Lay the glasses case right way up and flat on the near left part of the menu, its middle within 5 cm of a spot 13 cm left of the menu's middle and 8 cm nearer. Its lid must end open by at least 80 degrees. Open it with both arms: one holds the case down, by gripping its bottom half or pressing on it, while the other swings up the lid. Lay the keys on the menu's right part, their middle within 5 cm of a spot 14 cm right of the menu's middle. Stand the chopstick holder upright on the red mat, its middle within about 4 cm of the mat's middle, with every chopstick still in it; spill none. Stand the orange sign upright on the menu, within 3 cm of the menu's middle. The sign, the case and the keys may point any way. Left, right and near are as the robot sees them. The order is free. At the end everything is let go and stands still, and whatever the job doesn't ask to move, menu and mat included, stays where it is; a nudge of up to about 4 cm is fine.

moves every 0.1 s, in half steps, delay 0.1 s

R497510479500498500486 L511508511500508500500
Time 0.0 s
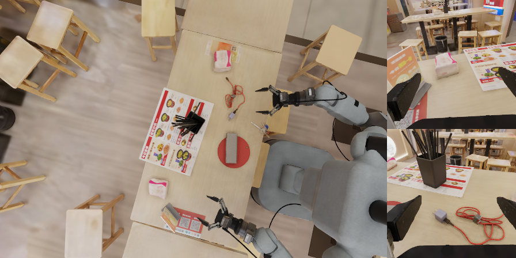C585 R574745305404529500500500600101e728752274 L508743184412528539541501591100e630755088

R497522458501498498486 L523516523500518500500
R495530439499496498474e525476498 L533528531496526499500e495432439
R494530430501494498481e528470505 L538534537497530497500e488422435
R497536427499494498471 L545542543495534497494
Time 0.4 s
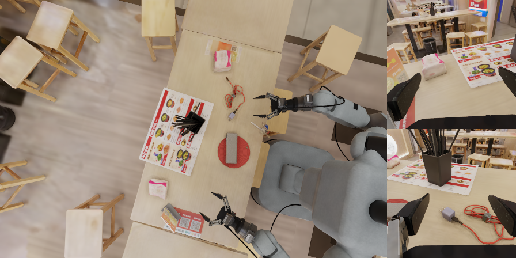C585 R573749298404529499499500600079e730750273 L514746190419527552554501584100e630747081

R496534429499494498480 L545542541497534497494
R496534431499494498471e512486501 L543540540497534497493
R494532430499494498480e511484507 L541540540497534497495
R496534429499494498471 L539538539496534499495
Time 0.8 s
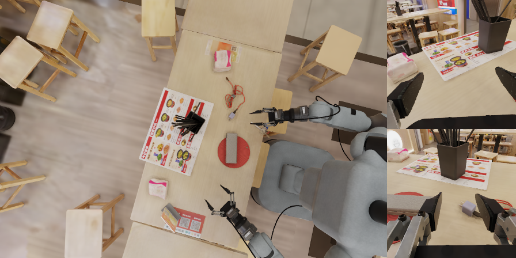C585 R572757283405531495495500600041e733748272 L525753202438530573577501564093e627738074

R494532428501494498480 L539538539496532499500
R496532429499494498475 L539538541497532497495
R494530428498494499483 L541536542499534498500
R494530430498496499484 L539534541498534499495
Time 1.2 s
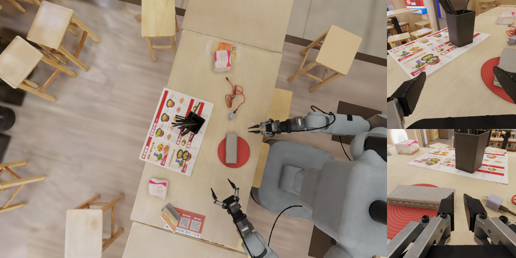C585 R571763269406532492491499600008e733748272 L535760211459531586590501543088e623737075

R494532430499496498493 L539536541496534499500
R493532432499494498500e492510500 L538534543499534498495
R494528436e491510502 L535530540499530498500
R496518460 L518522525498518499500
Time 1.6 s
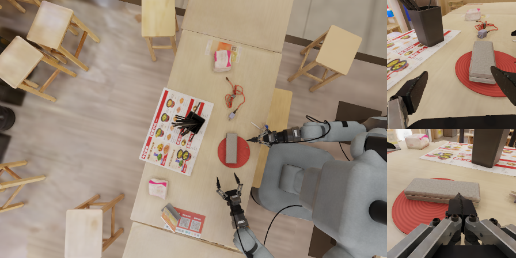C585 R570770256406534490489500599000e732749270 L544767220482533593598501519083e616740079

R499514467498496499500 L515516523500516500500
R497514472 L521518522500518500500
R498514475 L519518522499514498500
R497510479 L514514518499512498500
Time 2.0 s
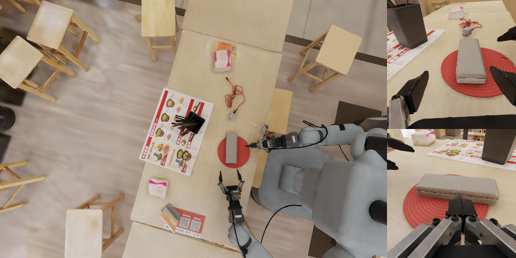C585 R569772251407534488487500599000e731750270 L548770224492533594600500508083e613743083

R498506485 L509510513500508500500
R498502493 L506508508500506500495
L510508509498508499495
L508508510498508499500
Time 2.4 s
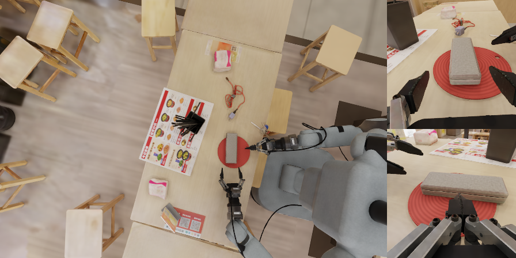C585 R569773248407534487487501599000e731751269 L550772227499534594600500501079e610745086

L508508510500508500500
L508510508500506500500
L506508508500506500500
L503504505
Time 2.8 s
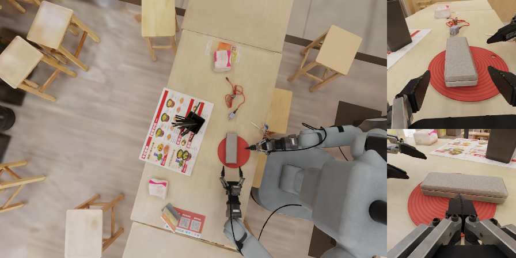C585 R569773248407534488487501599000e731751269 L552773228503534594600500497078e608746087

hold
hold
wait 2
R494508498501498498500 L504518507500498500500
R490516497 L505534512
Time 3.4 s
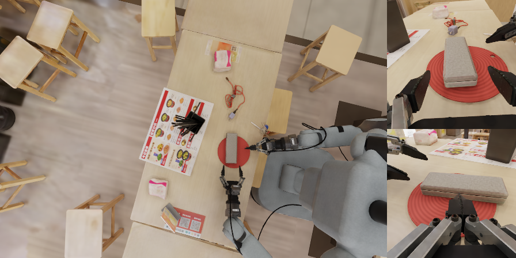C585 R569774248407534488487500599000e730752269 L552774229504534594600500496078e608746088

R492514498 L508530510499498498500
R495512497 L502524509
R493510496 L501520511
R493510496 L501522511
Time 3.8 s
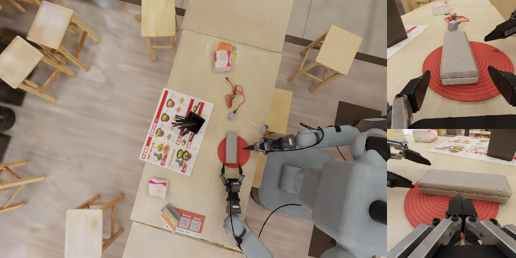C585 R567776248407535487486500599000e729753270 L553779231503534594600500497078e608748090

R494508498 L500520508
R496506499 L500514506
R496508499 L499514504
R495510497500498500500 L499514504
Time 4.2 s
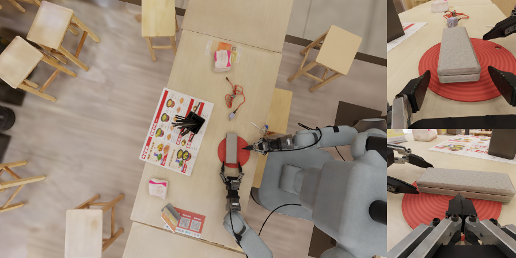C585 R566778248407535487486500599000e727755270 L553782233503534594600500497078e608750091

R493512496 L499516504
R492510498 L501514504
R496506499 L499510502500498500465
L500504500500498500465
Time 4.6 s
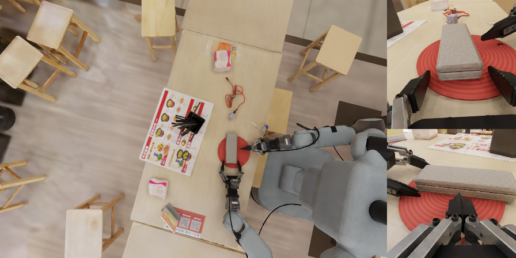C585 R565780248407535487486500599000e726756270 L553784234503534594600500497074e608751092

L499506498498500499475
L499506498498500499486
L499506498498498499486
L499506498498498499486
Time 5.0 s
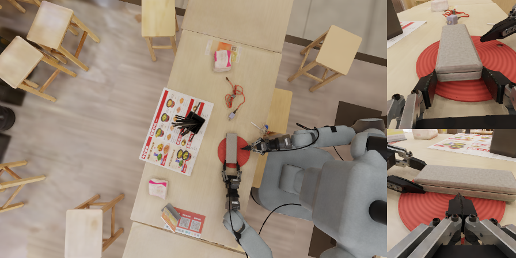C585 R565780248407535487486500599000e726756270 L553784234503534594600500497058e608751093

L499506498
L499506498
L499506498
L499504498
L499504498
L499504498
L499504498
L499504498
L499504498
L499504498
R490500499 L499504498
R482502499500502500500 L499504498
R477502500 L499504498
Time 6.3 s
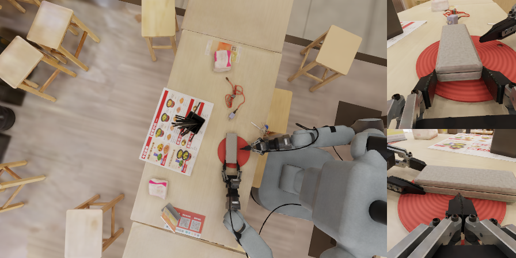C585 R564780248407535487486500599000e725757270 L553784234503534594600500497058e608751092

R479502501 L499504498
R485490502 L499504498
R489478501 L499504498
R487466501 L501504498
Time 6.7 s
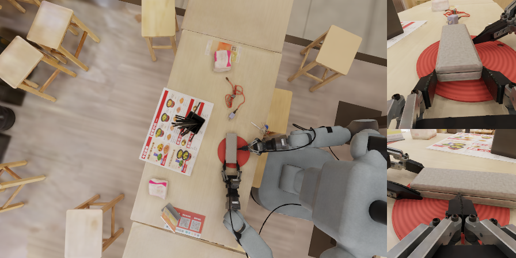C585 R560780247407536487486500599000e721760269 L553784234502534594600500497058e608751092

R485460502 L501504498
R482462504 L503504497
R480464505 L505504497
R476468506 L504504499
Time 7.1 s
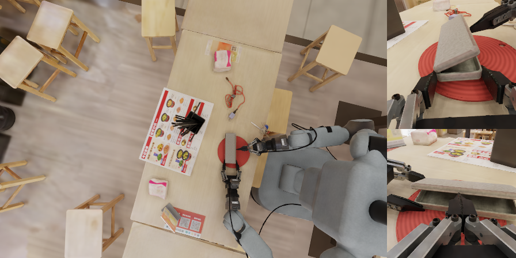C585 R557773247407535487486501599000e717763270 L552784234502534594600500498058e608751092

R472470505e466516518 L504504499
R470476504e463516523 L504504499
R471482501 L504504499
R471488501 L504504499
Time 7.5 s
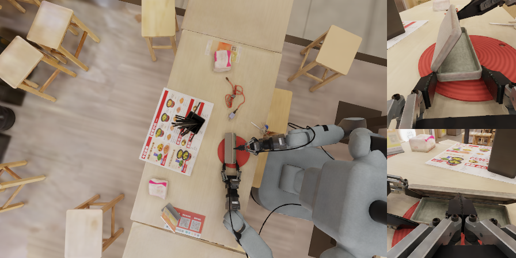C585 R552769248407535487486500599000e710766273 L552784234502534594600500498058e608751092

R471490501 L504504499
R471496501e466510520 L504504499
R470500503e466506526 L504504499
R508484500 L504504499
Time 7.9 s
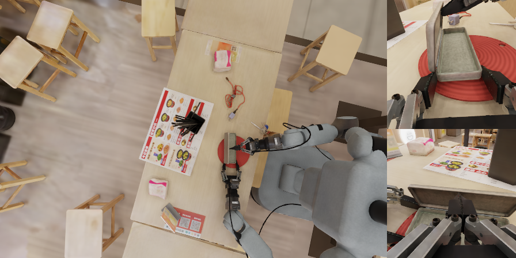C585 R546767248407534487486501599000e705768275 L552784234502534594600500498058e608751092

R544464497 L504504499
R535470499 L504504499
R512488501e510488515 L504504499
Re502494515 L504504499
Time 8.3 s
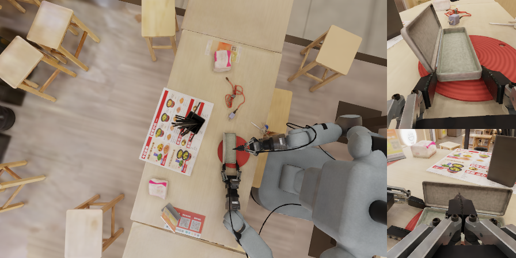C585 R551763248407534487486500599000e707766276 L552784234502534594600500498058e608751092

L504504499
L504504499
L504504499
L504504499
L504504499
L504504499
L504478499
L504454499
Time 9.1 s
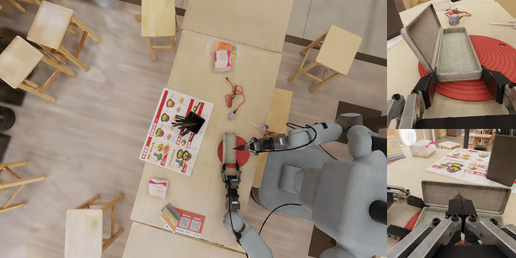C585 R551763248407535487486500599000e707766278 L553784234502535594600500498058e608751092

L479448492502486501490
L454450488505474503490
L447470480504468501490
L442480476504464501490
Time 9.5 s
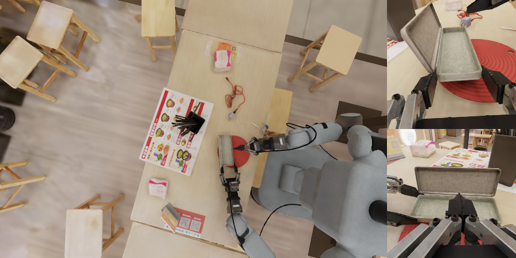C585 R551763248407535487486500599000e707766278 L546779230490536593599499511058e611749089

L442484478506462502490
L441484480504462501490
L441484489504462501490
L439480494506462502490
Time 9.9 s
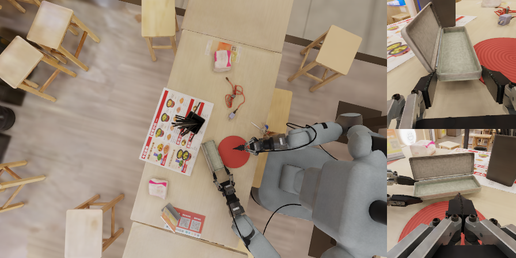C585 R551763248407535487486500599000e707766278 L533779224464537586592500539058e617751088

L442482501506464502490
L438482506504462501490
L436480514504462501490
L437478520505464503490
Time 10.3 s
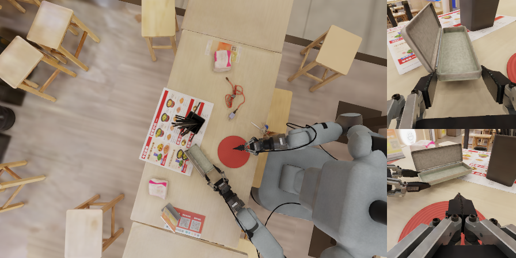C585 R551763248407535487486500599000e707766278 L518779223438537570575500566058e620761099

L434482524505462503490
L438488525504464501490
L463486521504480501490e475516547
L469490517504484501490e473504532
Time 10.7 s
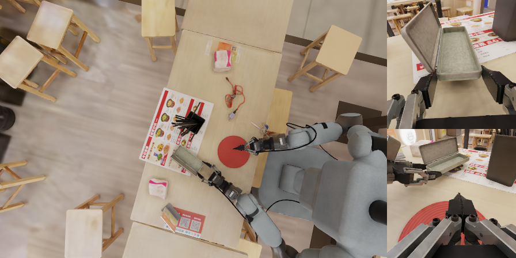C585 R551763248407535487486500599000e707766278 L508779227424536555559501581058e620769113

L464498511503482503490
L470500519504484501490
L480498511502488501490
L488498505504494501490
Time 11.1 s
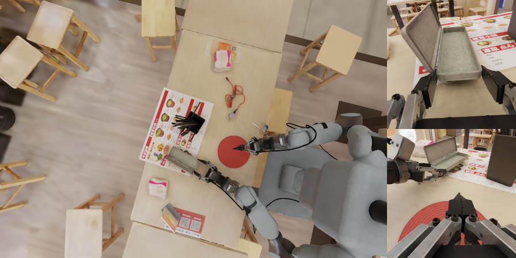C585 R551763248407535487486500599000e707766278 L502781228418535546549501587058e617771120

L495504503e484492490
L496506501e483490487
L495504503
L495502505
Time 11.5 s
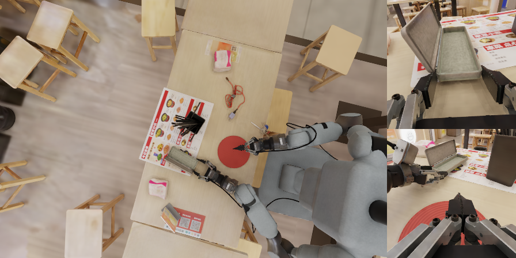C585 R551763248407535487486500599000e707766278 L501783228418535545548500588058e615771120

L497504503
L497502503
hold
Le492496498
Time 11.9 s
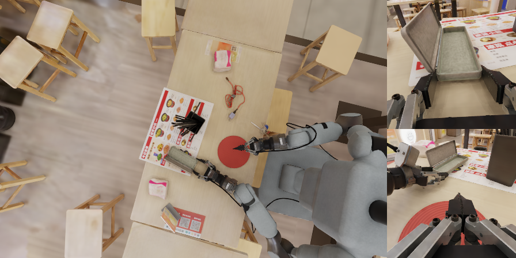C585 R551763248407535487486500599000e707766278 L501784229417534545548500588058e615771120

Le492496498
hold
hold
hold
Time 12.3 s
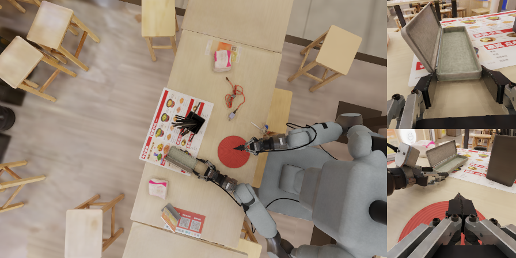C585 R551763248407535487486500599000e707766278 L501784229417534545548500588058e614770120

R490498508501508504514 L499500502501500498520
R480494513502514507509 L499500502500500500520
R468496518500520508522 L500500500500500500516
R458492526501526511516e463526469 L498498499500498500506
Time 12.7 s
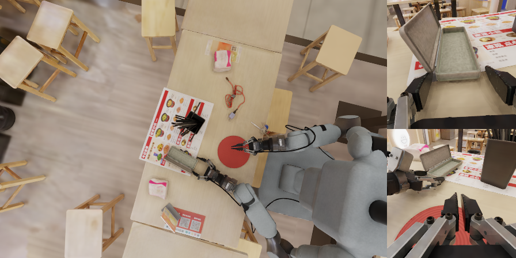C585 R548762251405531495494499600011e705768274 L501785229417534545548500588074e614770119

R453494529503530511529e452528469 L520496487
R450492526503530513521 L541492478e520492462
R450494524501530513530 L548472473e520488456
R450496526501530513520e436526469 L547448479
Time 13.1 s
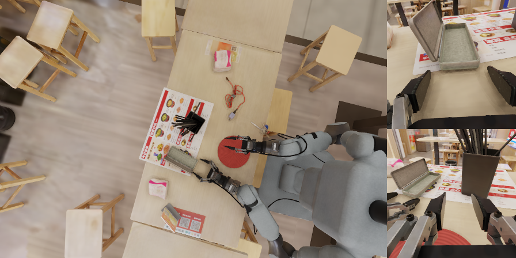C585 R538759259404521520520497598047e695774265 L507784225417535543547500588077e617769115

R454496525501528511529e435518489 L534428480
R458496520504524509520 L517422474502502501500
R465496514504518509513 L507430475e483476464
R462498517502520509520e438508498 L503434466501502502500e475466452
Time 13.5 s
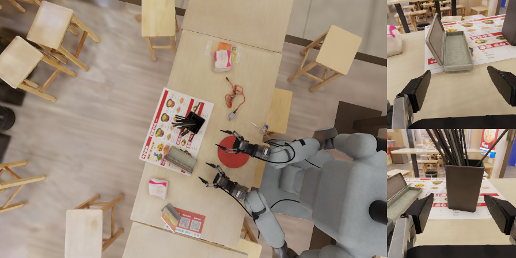C585 R531757264408513536537498593074e684778261 L512774221418536544548500588077e618767109

R458496526502526509517e421508500 L504436460498506499500
R458494518504522509520 L502432453
R468498512502516507511 L500428452499504502500
R482504506501508502507e462496525 L505434452501506498495e473434429
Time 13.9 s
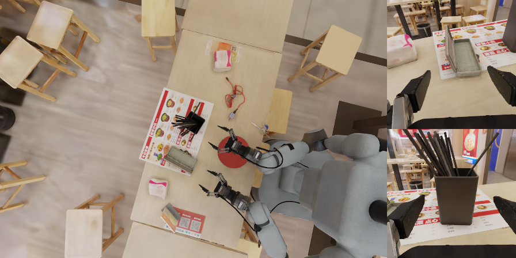C585 R523755269415506552552500585099e671779260 L513763211421539547551500586077e615758098

R493502502e473494549 L503434451500504500495e469420423
R496498499 L498450468
R499500496 L501458480499502502500
Re487494532 L502460476e482442458
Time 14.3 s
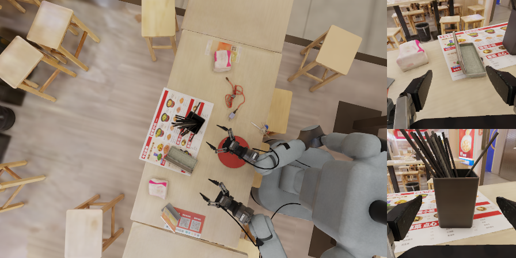C585 R522755269416505553553500585100e667778264 L514755204422541548553500585074e611748088

Re483490541 L499454473499502502500e480428451
R496496499 L501470482
L503474488
L503476488502502501500e491454473
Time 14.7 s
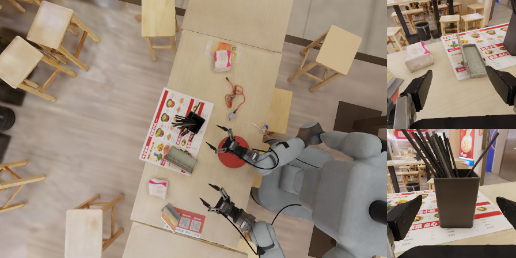C585 R522755269415505553553500585100e665778268 L514750199423542548553500585074e609738081

Re483490539 L503476490e489446472
Re481488542 L502480492
R499496498 L503482495499502502500
L502482492
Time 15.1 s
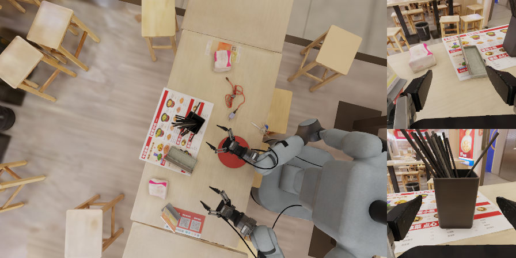C585 R522755269416505553553500585100e663776272 L514747197424542549554499584074e608731077

L502480492500502500500e494460482
Re486490529 L503484497e491462485
Re487490527 L500488500
R500496500 L503494505
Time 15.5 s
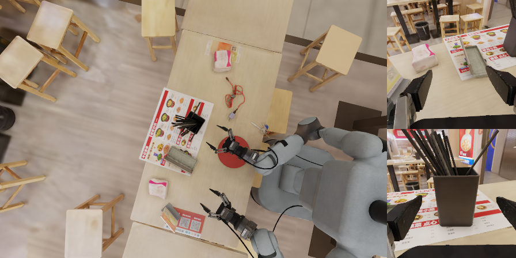C585 R522756269416505553553500585100e663776274 L514745195424543549554500584074e608725074

R502500501 L503494505
L503494505
L503494503
L501496502
hold
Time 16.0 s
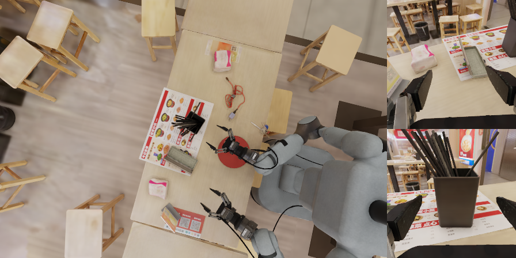C585 R522756269416505553553500585100e662775275 L514745195424542550555499584074e607725074

hold
hold
R480500511
R463500521
R457500528
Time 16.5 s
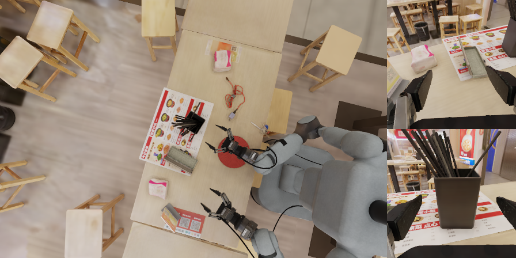C585 R520756270415505553553500585100e660775275 L514745195424542550555499584074e607725074

R462500525
R468500520
R477500515e475490516
R482502512e476490519
